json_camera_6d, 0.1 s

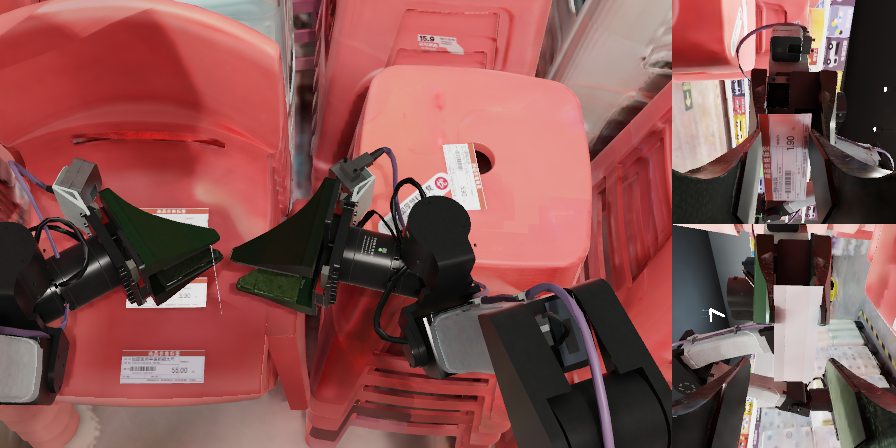R -86 41 828, -97 -21 7, -4 47 88, 62. L -132 21 846, 83 -46 33, 7 -50 -86, 36. Camera 928, 6 -47 -88
{"right": {"position": [-0.086, 0.041, 0.828], "rotation": [0.222, -0.854, 0.471, -0.042, 0.474, 0.879], "gripper": 0.062}, "left": {"position": [-0.132, 0.021, 0.846], "rotation": [-0.560, -0.733, 0.386, 0.066, -0.504, -0.861], "gripper": 0.036}}

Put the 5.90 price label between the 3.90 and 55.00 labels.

{"right": {"position": [-0.055, 0.036, 0.838], "rotation": [0.241, -0.857, 0.456, 0.016, 0.473, 0.881], "gripper": 0.062}, "left": {"position": [-0.152, 0.022, 0.844], "rotation": [-0.520, -0.791, 0.322, 0.130, -0.446, -0.886], "gripper": 0.030}}
